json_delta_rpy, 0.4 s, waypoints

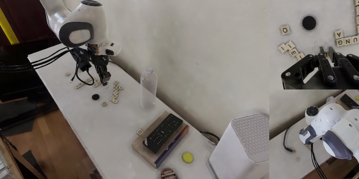R 505 -64 37, -3 1 -100, 26 97 0, 17. Camera 177 -588 575, 51 50 -70, 69 -73 -3

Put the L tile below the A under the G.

{"arm": {"position": {"x": -37.3, "y": 29.4, "z": 2.3}, "rotation": {"roll": -0.1, "pitch": -1.3, "yaw": 9.0}, "grip": 0.00}}
